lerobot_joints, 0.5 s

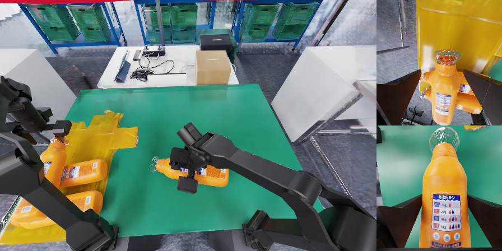R joints 41 84 53 -39 -14 -37, 210 -11 83, 9 41 -91, 98 -18 2, 79. L joints 35 120 115 -84 -12 24, 308 512 141, -12 17 -98, 19 -96 -19, 86. Camera 5 -26 641, 59 -1 -80, -2 -100 0
{"right_j1.pos": 40.8, "right_j2.pos": 84.2, "right_j3.pos": 53.2, "right_j4.pos": -38.6, "right_j5.pos": -14.3, "right_j6.pos": -36.5, "right_grip.pos": 92, "left_j1.pos": 35.2, "left_j2.pos": 120.5, "left_j3.pos": 114.5, "left_j4.pos": -84.0, "left_j5.pos": -12.1, "left_j6.pos": 23.6, "left_grip.pos": 100}

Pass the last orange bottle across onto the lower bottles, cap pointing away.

{"right_j1.pos": 51.4, "right_j2.pos": 97.3, "right_j3.pos": 78.9, "right_j4.pos": -44.5, "right_j5.pos": 11.8, "right_j6.pos": -21.3, "right_grip.pos": 44, "left_j1.pos": 35.2, "left_j2.pos": 120.5, "left_j3.pos": 114.5, "left_j4.pos": -84.0, "left_j5.pos": -12.1, "left_j6.pos": 23.6, "left_grip.pos": 99}
